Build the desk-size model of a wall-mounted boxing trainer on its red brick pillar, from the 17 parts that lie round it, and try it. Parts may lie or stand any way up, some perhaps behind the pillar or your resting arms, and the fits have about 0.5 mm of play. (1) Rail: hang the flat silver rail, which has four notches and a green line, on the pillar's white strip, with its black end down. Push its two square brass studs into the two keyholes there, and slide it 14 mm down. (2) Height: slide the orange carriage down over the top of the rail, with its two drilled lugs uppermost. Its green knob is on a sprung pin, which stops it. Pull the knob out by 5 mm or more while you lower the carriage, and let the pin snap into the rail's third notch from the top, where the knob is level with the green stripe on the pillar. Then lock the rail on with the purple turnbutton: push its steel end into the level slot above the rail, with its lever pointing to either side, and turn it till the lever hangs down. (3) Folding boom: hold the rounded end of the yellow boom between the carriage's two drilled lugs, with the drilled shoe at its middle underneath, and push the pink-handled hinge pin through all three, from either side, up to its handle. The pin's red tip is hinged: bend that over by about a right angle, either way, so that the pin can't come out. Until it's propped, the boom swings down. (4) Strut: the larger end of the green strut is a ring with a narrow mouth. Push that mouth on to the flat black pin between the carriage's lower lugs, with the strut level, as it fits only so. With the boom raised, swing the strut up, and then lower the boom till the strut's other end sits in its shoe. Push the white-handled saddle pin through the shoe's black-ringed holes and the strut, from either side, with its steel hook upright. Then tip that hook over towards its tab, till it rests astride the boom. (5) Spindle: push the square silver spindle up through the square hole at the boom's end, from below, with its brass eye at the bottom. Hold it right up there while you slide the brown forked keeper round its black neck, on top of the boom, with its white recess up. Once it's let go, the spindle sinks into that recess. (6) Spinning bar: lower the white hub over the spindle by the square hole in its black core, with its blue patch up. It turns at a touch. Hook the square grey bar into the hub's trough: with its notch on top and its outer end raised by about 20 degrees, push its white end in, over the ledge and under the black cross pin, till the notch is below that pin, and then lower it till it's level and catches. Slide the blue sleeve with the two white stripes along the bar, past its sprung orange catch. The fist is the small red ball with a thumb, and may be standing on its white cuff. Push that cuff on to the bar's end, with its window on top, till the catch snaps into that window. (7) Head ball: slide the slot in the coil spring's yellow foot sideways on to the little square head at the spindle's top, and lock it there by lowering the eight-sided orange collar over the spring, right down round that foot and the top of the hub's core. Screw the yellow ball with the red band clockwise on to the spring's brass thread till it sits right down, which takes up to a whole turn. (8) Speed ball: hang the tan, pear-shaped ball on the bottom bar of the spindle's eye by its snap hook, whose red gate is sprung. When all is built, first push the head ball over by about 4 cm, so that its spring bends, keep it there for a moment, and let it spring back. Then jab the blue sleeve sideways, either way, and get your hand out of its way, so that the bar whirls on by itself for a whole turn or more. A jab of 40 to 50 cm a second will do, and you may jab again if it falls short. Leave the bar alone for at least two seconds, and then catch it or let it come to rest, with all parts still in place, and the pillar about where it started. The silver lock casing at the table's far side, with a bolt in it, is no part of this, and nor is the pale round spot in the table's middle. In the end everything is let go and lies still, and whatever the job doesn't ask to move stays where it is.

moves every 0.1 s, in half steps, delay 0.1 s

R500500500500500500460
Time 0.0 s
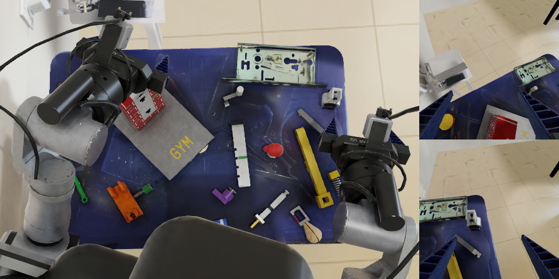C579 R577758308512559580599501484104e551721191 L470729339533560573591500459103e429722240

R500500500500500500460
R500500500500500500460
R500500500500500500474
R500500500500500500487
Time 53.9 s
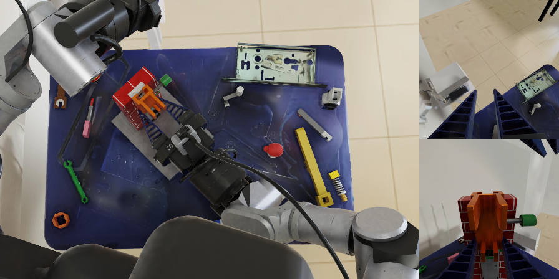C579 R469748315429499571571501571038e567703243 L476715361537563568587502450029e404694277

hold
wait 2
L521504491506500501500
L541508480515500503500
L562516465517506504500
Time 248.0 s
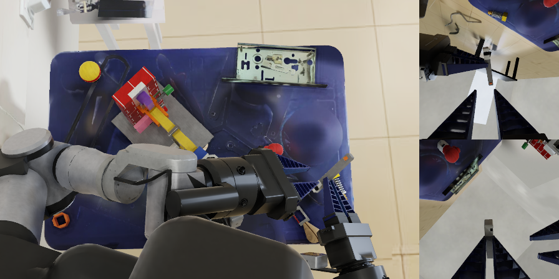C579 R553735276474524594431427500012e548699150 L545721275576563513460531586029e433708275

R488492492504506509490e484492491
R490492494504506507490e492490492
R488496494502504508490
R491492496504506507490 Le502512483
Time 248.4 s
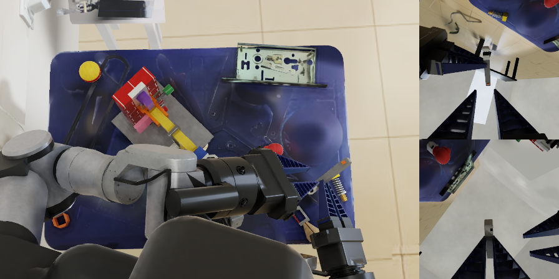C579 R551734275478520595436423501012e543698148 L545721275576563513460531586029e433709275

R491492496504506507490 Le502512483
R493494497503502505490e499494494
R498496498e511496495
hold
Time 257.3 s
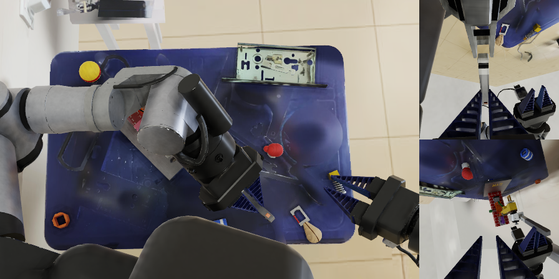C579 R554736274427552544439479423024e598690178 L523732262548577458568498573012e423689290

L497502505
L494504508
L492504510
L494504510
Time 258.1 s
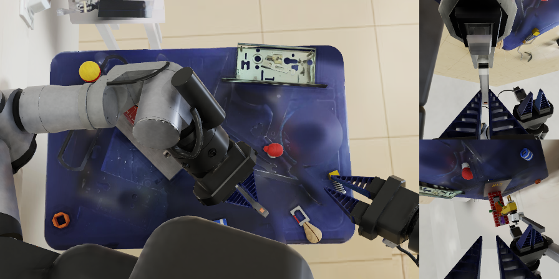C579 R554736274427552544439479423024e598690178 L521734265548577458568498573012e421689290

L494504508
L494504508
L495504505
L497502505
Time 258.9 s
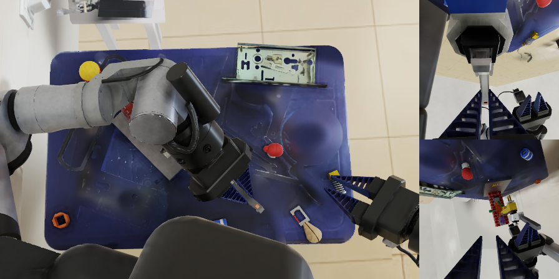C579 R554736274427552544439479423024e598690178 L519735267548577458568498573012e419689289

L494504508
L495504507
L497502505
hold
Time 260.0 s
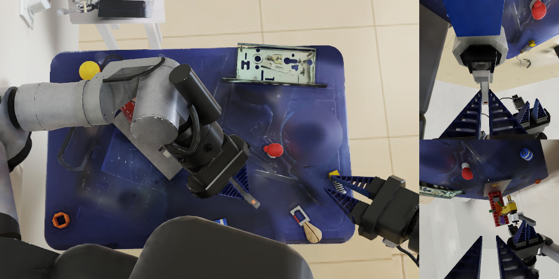C579 R554736274427552544439479423024e598690178 L517737269543582463567498574012e421687290

L503506493516502515490
L501508496516502517490
L500510498522502524490
L501506496516502517490
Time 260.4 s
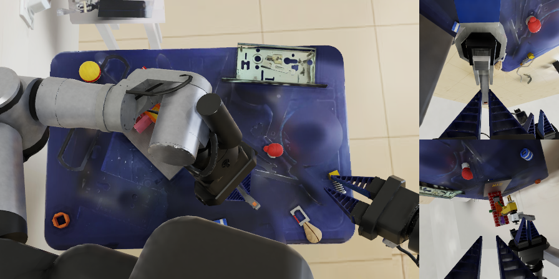C579 R554736274427552544439479423024e598690178 L518739268530592474567499574012e429684294

L502506498513502511490
L500510498511500512490
L500506500508502506490
L498502500
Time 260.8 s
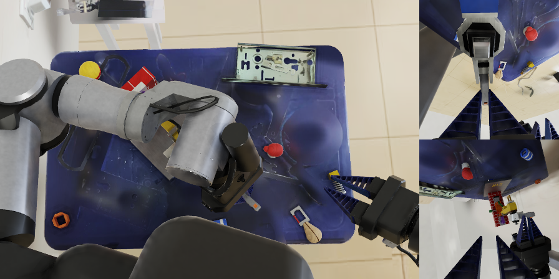C579 R554736274427552544439479423024e598690178 L518740268522596482567498574012e437681296

hold
hold
L498502500500500502531
L498502500500500502531
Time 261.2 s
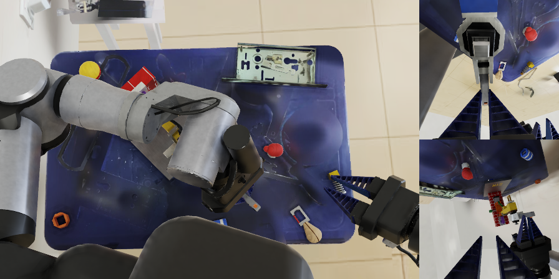C579 R554736274427552544439479423024e598690178 L518741268522596483568498574015e437681296

L502500498500500500523
L502500498500500500505
hold
hold
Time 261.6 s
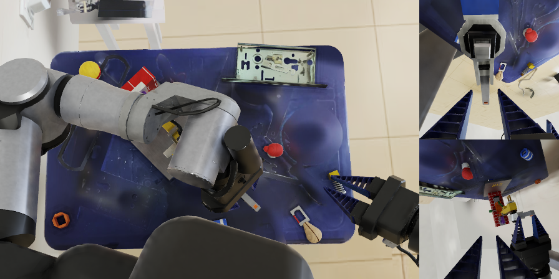C579 R554736274427552544439479423024e598690178 L517741268521596483568498574041e437681296

hold
L498492502
L497484503
L490458500498496498500
L483436498496490499500
L481460478496478501500
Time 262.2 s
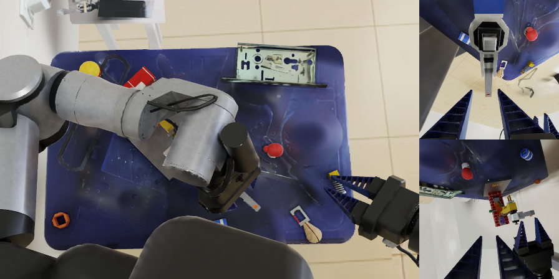C579 R554736274427552544439479423024e598690178 L516735267521596482566500575041e437679297

L482494457493468504500
L479520452494468508500
L480532459496468509500
L481542463498468511500
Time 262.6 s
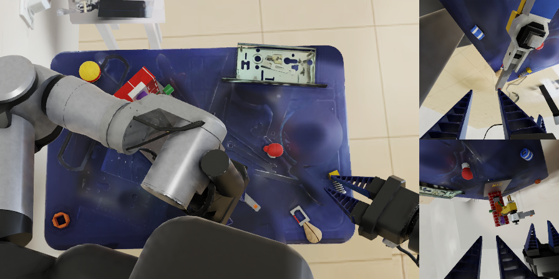C579 R554736274427552544439479423024e598690178 L512734260522596484546505589041e435680296

L481548471501468514500
L482554475504468516500
L485558479504468516500
L483566481504470516500
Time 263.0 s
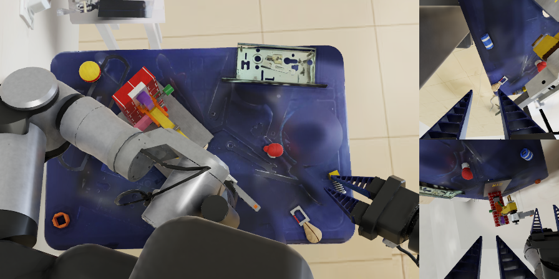C579 R554736274427552544439479423024e598690178 L509745255516598490520506598041e439686294

L485570489506468515500
L488542492502482510500e515506494
L491542498502486508500e512502497
L494558510506476509500
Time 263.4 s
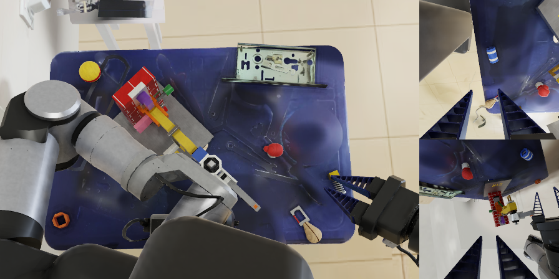C579 R554736274427552544439479423024e598690178 L507756253509599496501504600041e443692290

L490560500503478512500
L492550502502484508500
L495542505501488506500
L495536503501490504500
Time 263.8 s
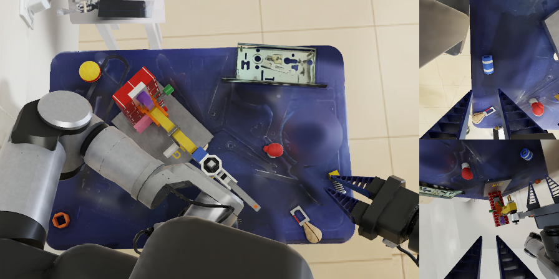C579 R554736274427552544439479423024e598690178 L506767255504600499487501599041e444695288

L497528505500492502500
L496524501499494504500
L498518502500494502500
L498514500
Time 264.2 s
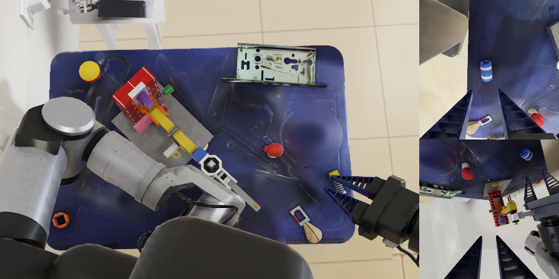C579 R554736274427552544439479423024e598690178 L506772256502600500482500598041e444698286

L496514501500496502500
L497514503
L498512500500496502500
L498512500
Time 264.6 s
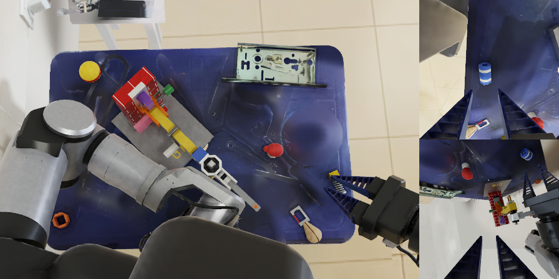C579 R554736274427552544439479423024e598690178 L505775256501600501479499598041e444699285

L500508500
hold
hold
hold
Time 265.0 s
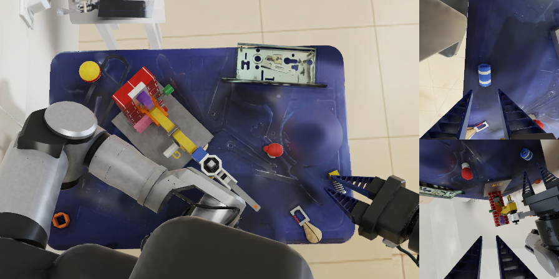C579 R554736274427552544439479423024e598690178 L505776256500600501478499598041e444699284

hold
L500516500498498500500
L500532500
L496538499
L498534498
L498530498
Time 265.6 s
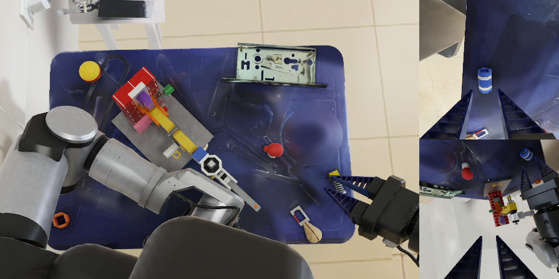C579 R554736274427552544439479423024e598690178 L505782256501600500477500597041e444701283

L498524500e498516484
L498514500e497514486
L500510500
L502510500
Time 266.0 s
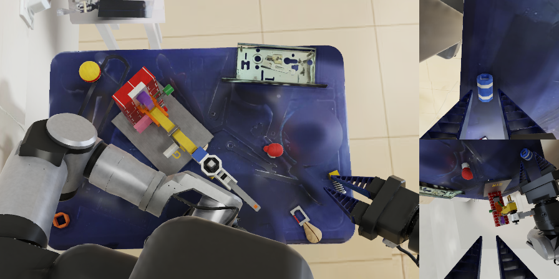C579 R554736274427552544439479423024e598690178 L505786256500600500478500597041e443703281

L500512500
L498512500
L498512500
L500512500
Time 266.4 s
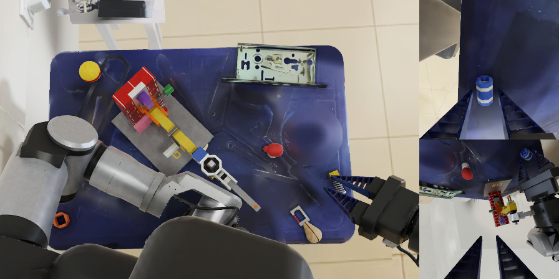C579 R554736274427552544439479423024e598690178 L505789256500600500477500597041e443704280

L500508500
hold
hold
hold
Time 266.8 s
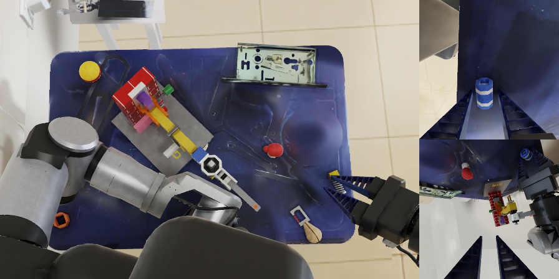C579 R554736274427552544439479423024e598690178 L505790256500600500477500597041e443705280

hold
L500500498500500502460
L500500498500500502460
L500500500500500500474
L498500502500500500478
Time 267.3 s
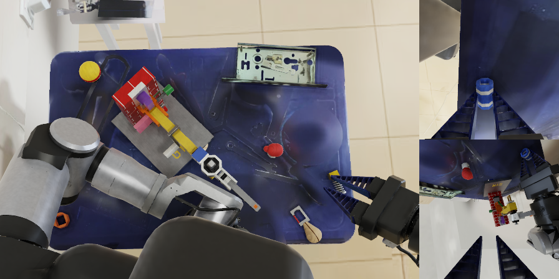C579 R554736274427552544439479423024e598690178 L505790256500600500477500597023e444705279

L498500502500500500478
L500500500500500500477
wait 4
L500488500
L500474500
L492454502500506498490
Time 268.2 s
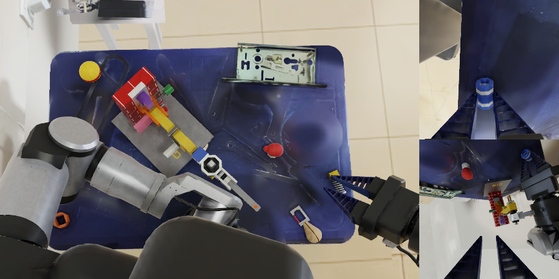C579 R554736274427552544439479423024e598690178 L505789256499600500478500597023e443704280

L482438502499512496490
L476440501498522492490
L471446498497532488490e443476519
L482446494495534487490e450478515
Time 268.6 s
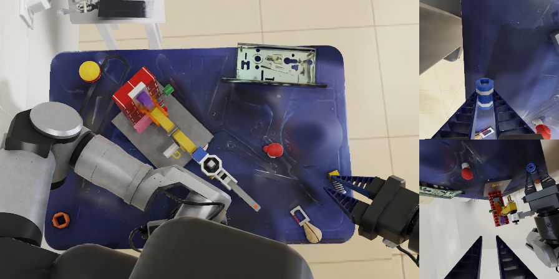C579 R554736274427552544439479423024e598690178 L500777256503600499491502600023e438699285

L495444487495532487490
L518438488499532486490
L532434487499534488490
L554430486499534488490
